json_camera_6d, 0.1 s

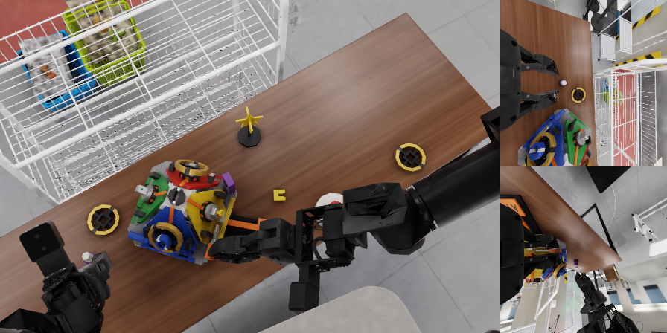R -64 163 961, -83 23 51, -55 -45 -70, 10. L -303 181 948, -24 -10 97, 88 -45 17, 38. Camera 1089, 0 -36 -93
{"right": {"position": [-0.064, 0.163, 0.961], "rotation": [-0.068, 0.863, -0.500, -0.551, -0.450, -0.703], "gripper": 0.010}, "left": {"position": [-0.303, 0.181, 0.948], "rotation": [-0.417, -0.888, -0.194, 0.877, -0.449, 0.169], "gripper": 0.038}}

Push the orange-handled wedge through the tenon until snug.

{"right": {"position": [-0.064, 0.162, 0.967], "rotation": [-0.065, 0.862, -0.502, -0.553, -0.450, -0.701], "gripper": 0.000}, "left": {"position": [-0.303, 0.181, 0.948], "rotation": [-0.417, -0.888, -0.193, 0.878, -0.449, 0.168], "gripper": 0.038}}
